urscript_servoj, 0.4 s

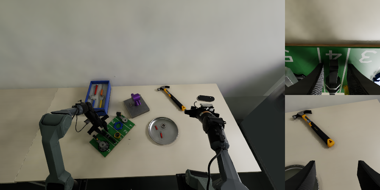R joints -10 60 -45 0 30 0, 304 -367 267, 75 -15 -64, -20 -98 -1, 56. L joints -6 124 -72 -25 60 -40, 312 186 21, -29 -34 -89, 76 -65 1, 30. Camera -111 -55 895, 64 -2 -77, -4 -100 0
servoj([-0.1797, 1.0503, -0.7779, 0.0025, 0.5291, -0.0001]) # right
rq_move(112) # right
servoj([-0.1063, 2.1712, -1.2547, -0.4411, 1.0529, -0.7027]) # left
rq_move(178) # left

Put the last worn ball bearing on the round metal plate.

servoj([-0.0815, 2.0805, -1.2579, -0.4271, 1.1038, -0.6899]) # left
rq_move(138) # left
